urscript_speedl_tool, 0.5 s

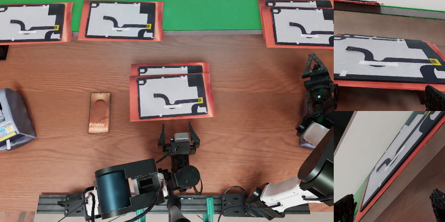R 468 689 398, 3 2 100, 63 77 -4, 75. L 35 778 216, -5 4 100, 100 -6 5, 80. Camera 910, 0 94 33, 100 0 0

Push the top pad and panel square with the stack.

speedl(in_tool([0.000, 0.000, 0.000, 0.00, 0.00, 0.00]), a=5) # right
rq_move(56) # right
speedl(in_tool([-0.002, 0.000, 0.000, 0.00, 0.00, 0.00]), a=5) # left
rq_move(41) # left
